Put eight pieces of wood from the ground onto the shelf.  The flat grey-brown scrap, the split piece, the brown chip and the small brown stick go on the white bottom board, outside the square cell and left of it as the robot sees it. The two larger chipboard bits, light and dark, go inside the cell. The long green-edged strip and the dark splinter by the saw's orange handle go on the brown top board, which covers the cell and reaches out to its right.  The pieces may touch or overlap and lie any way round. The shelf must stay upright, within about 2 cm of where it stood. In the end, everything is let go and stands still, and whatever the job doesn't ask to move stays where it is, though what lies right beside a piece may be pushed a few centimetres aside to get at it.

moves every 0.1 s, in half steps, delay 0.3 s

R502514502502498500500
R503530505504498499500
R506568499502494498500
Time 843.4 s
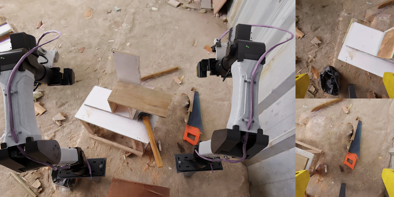C557 R564635368498588548600501503094 L409636359497589545600501505094

R507590494503492495500
R508614490503488493494
R510624492503486493494
R511632495501484494491
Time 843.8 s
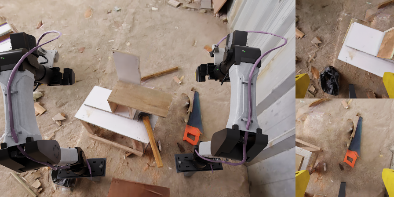C557 R565647366497590543600501503094 L409636359497589545600501505094

R512636497500482492494
R508640498500478492490
R505642497500478492492
R503642495500478490488
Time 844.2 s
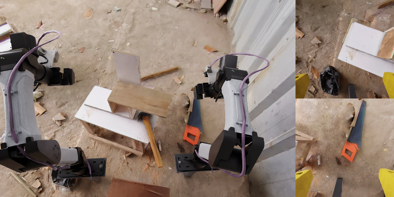C557 R566672360497594534600500509084 L409636359497589545600501505094

R501646496498478490492
R497646495497478488489
R495646495497480488493
R489638498499480488491
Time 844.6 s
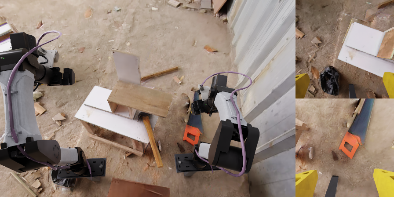C557 R566698354495597525598500518069 L409636359497589545600501505094

R487632499502482489494
R486622501506484490493
R484618502506486492495
R480610502508488492495
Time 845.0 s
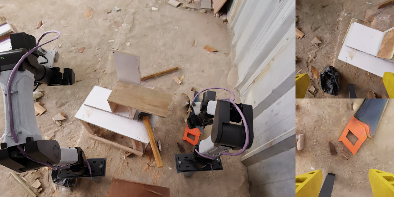C557 R563724347496599513596500528057 L409636359497589545600501505094

R478606503509488494500
R475602497511492495500
R474600496509496496500
R474588492510500498500
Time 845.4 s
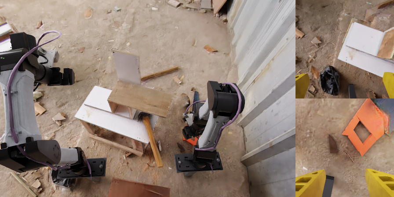C557 R559744340497600506593500536051 L409636359497589545600501505094

R475578491510502498500
R481556498508504500500
R486540493504504499500
R494520499
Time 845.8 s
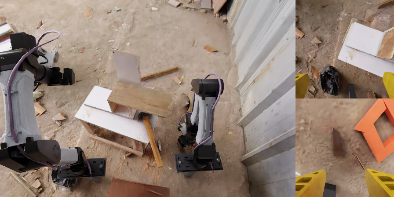C557 R555760334498600504592500540051 L409636359497589545600501505094

R496510501
R499504496
R500504492
R499504488
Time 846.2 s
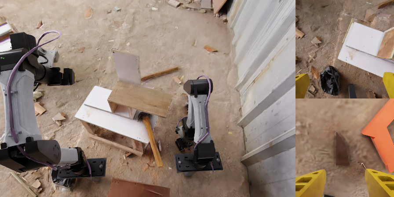C557 R553765334498600507592499539051 L409636359497589545600501505094

R499504486
R499504486
R500502490
R500502492
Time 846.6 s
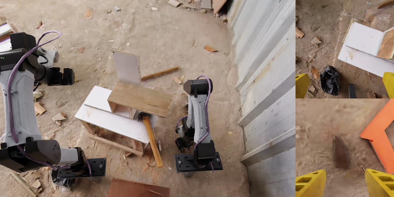C557 R553765335498600507592499538051 L409636359497589545600501505094

R501500496
R501500496
hold
hold
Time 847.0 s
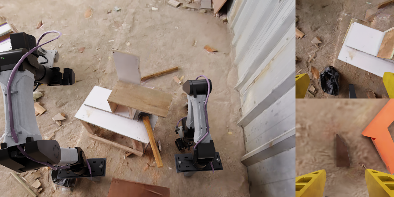C557 R553765334498600506593499538051 L409636359497589545600501505094

R500510500500500500500
R498522500502502502500
R498536498
R496542501
R496540511506502501500
R496534517508502500500
R496528517508502500500
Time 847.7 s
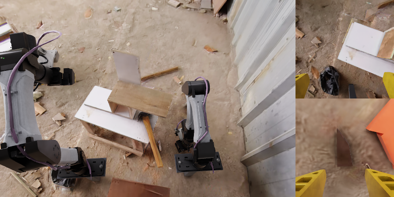C557 R553771330499600503593500537051 L409636359497589545600501505094

R497522513
R498514511
R500506510
R499500513
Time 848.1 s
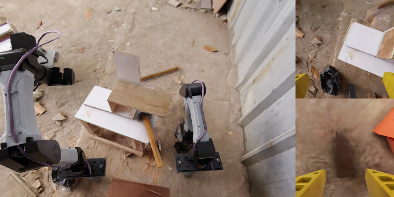C557 R552776331499600504593500537051 L409636359497589545600501505094

R498500511
R500500508
R500500508
R499500506
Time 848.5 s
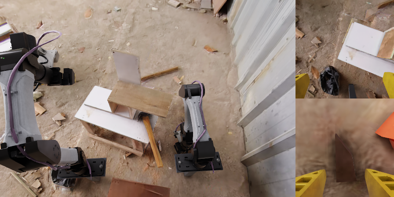C557 R552777331498600504593500537051 L409636359497589545600501505094

R501500504
hold
hold
hold
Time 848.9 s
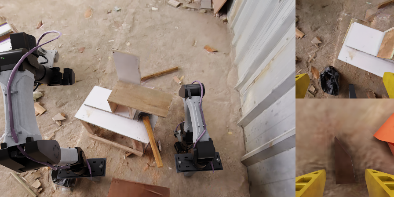C557 R552777332498600506593499536051 L409636359497589545600501505094

hold
R500500500498500500463
R500500500498498500463
R500500500498498500480
R500500498498498500491
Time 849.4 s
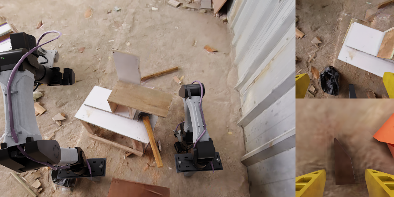C557 R552777332498600506593499536034 L409636359497589545600501505094

R500498500500498500491
R500498500500500500491
R500488498498500500490
R501476496
R500456490496500499490
R501438487496500499490
R502418489
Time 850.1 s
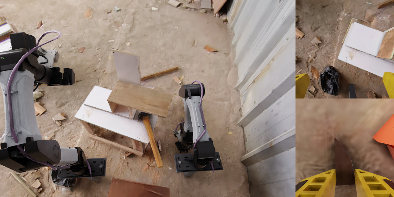C557 R552776332498600506593499537024 L409636359497589545600501505094

R502408491
R501418496
R500436500500500500490
R500466492
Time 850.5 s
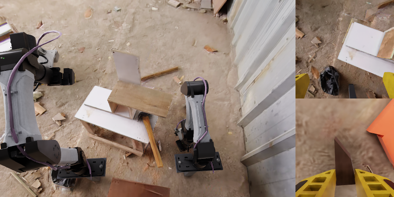C557 R552765332498600506593499537024 L409636359497589545600501505094

R502484483
R502494481
R502496489
R501496496
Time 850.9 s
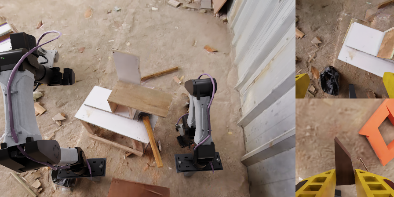C557 R552757334498600507593499537024 L409636359497589545600501505094

R500496498
R500496498
hold
R499498504
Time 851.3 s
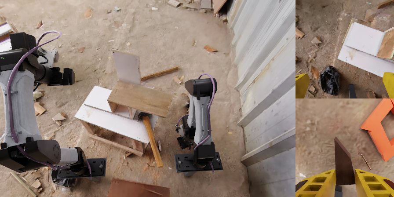C557 R552757332498600505593499537024 L409636359497589545600501505094

R499498504
R499500504
hold
hold
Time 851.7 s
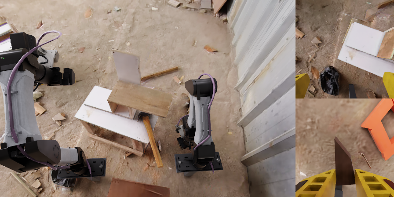C557 R552757332498600505593499537024 L409636359497589545600501505094

hold
R503490495496500499490
R504478489490500500490
R507452496488498501490
R508434500485494499490
R509420502485490499490
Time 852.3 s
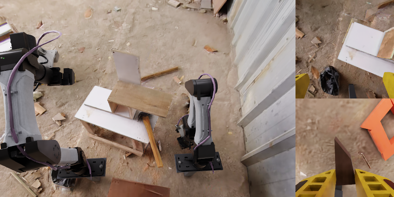C557 R552755333498600505593499537024 L409636359497589545600501505094

R507416496484488500490
R510412488480486500490
R509410486480484500490
R506400482480482500490
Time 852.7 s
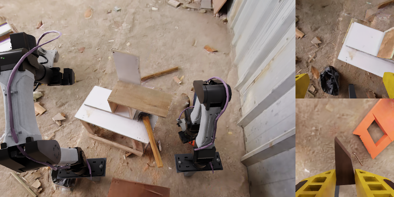C557 R554743339498600509592498539024 L409636359497589545600501505094

R502392481480478502490
R501382477480476502490
R501376475480476502490
R496368466482474504490
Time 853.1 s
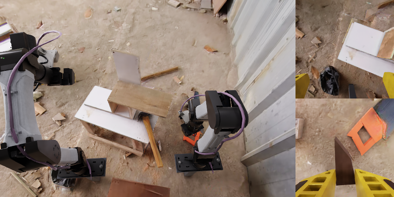C557 R555726343499600509589497545024 L409636359497589545600501505094

R496360462482472504490
R492354457485470505490
R488350458485470505490
R476350465487472505490
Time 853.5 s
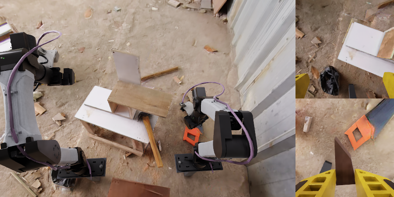C557 R556705345499600509584496554024 L409636359497589545600501505094

R465348473489472507490
R444364490491474506490
R429382504493478506490
R404414522493480506490
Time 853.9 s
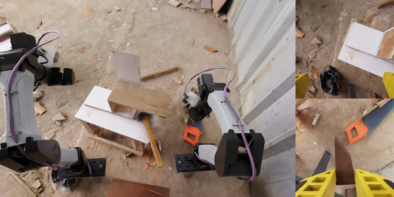C557 R554680345498599510576495564024 L409636359497589545600501505094

R388436540493488506490
R370462558495492505490
R359480573499496504490
R374508569
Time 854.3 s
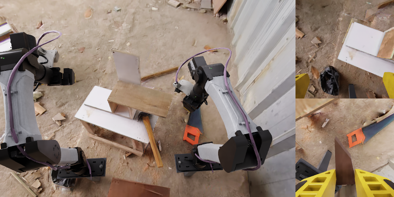C557 R540663349495599510565495576024 L409636359497589545600501505094

R396526565503506505490
R431542548505508505490
R450548540507508505490
R469546525505504503490
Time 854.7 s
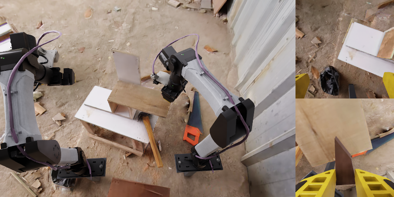C557 R520664358494600507560498580024 L409636359497589545600501505094

R482548512
R488532511500502500514
R488518511500502500512
R487506513502502502509
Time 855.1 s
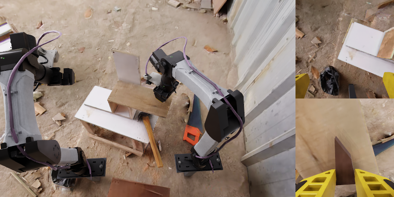C557 R516670361493599508562498578024 L409636359497589545600501505094

R488506511
R488506511
R488506509
R490504508
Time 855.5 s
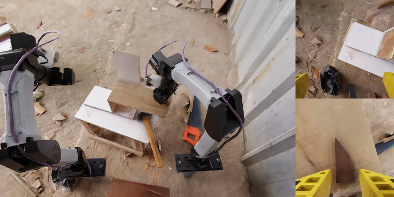C557 R516672361493599508563498578035 L409636359497589545600501505094

R494502508
R497496505
R499494504
R498494502
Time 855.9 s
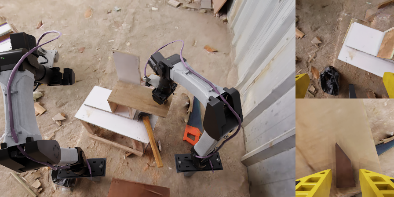C557 R515673362494600507563498578035 L409636359497589545600501505094

R498496502
hold
hold
hold
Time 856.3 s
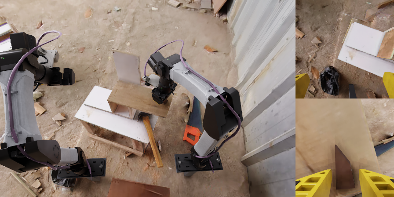C557 R514673362493599508563498578035 L409636359497589545600501505094

R507484494498498498500 L483514508502494498500
R514470489 L465528516503490497500
R533450482 L430562524500474492500
R552438474498496498500 L408584529499462488500
R584434463502494502500 L394602532498448482494
R610434453509494504500 L389612535497440478494
